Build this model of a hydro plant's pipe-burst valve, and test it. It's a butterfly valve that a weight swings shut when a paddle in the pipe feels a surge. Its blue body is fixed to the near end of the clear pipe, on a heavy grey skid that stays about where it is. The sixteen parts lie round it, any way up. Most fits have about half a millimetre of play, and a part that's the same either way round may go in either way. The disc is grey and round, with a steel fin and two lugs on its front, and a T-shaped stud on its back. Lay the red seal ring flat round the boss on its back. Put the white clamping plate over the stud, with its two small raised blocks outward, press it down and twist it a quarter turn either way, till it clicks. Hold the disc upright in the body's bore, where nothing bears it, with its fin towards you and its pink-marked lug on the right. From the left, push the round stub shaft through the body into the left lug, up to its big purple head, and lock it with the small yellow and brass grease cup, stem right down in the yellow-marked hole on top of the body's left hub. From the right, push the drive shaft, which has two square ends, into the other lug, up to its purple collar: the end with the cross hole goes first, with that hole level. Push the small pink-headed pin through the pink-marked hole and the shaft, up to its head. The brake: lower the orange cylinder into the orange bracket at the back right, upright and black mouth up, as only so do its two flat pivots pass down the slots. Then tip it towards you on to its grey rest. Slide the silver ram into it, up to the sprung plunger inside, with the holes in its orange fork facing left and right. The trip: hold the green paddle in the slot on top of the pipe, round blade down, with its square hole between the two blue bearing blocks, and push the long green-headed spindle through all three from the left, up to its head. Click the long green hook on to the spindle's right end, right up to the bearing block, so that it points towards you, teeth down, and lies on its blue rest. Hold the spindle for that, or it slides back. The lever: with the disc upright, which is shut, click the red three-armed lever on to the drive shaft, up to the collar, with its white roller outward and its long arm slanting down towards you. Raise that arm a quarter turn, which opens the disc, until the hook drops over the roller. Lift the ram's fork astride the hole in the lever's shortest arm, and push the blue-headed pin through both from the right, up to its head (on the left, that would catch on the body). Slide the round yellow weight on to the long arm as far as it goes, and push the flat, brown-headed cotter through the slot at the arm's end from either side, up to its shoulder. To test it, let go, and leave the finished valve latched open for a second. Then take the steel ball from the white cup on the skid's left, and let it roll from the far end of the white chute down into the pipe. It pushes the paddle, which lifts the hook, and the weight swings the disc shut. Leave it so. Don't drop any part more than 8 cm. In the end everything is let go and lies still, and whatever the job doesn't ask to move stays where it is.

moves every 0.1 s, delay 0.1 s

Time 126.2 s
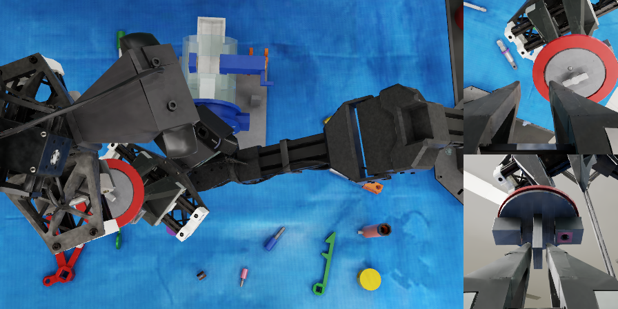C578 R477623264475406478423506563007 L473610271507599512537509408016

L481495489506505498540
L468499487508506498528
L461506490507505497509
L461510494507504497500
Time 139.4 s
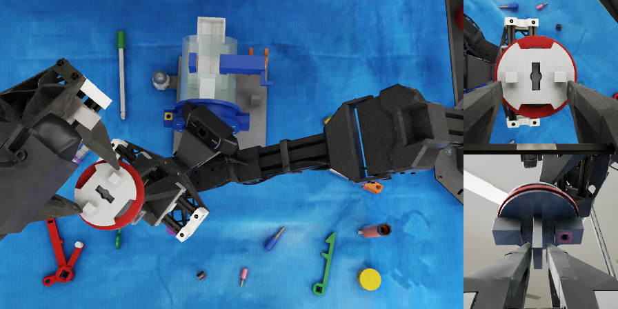C578 R477623264475406478423506563007 L475610264546584472437509423045

L500498499
L500498499
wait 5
L499501500
L499502501
L500503501
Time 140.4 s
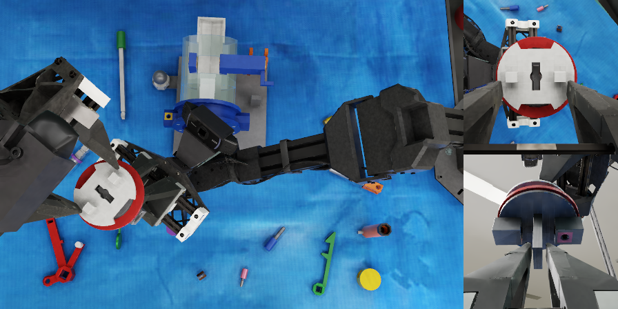C578 R477623264475406478423506563007 L475609264547584471437509423045

L500504501
L500504500
L499505500
L499505501
L499504501
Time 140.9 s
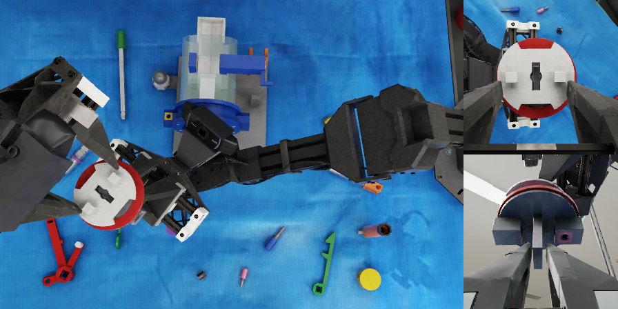C578 R477623264475406478423506563007 L475609264547583471437509423045

L500502500
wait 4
L500502500
L500503501500501501490
L500504501
L500504502
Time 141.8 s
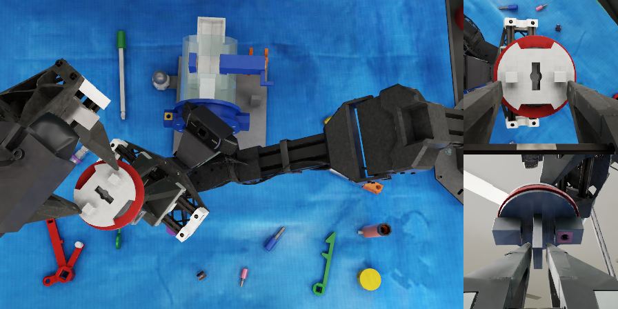C578 R477623264475406478423506563007 L474610264546584471437509423045

L501504501
L501504501
L501504501
L501502501
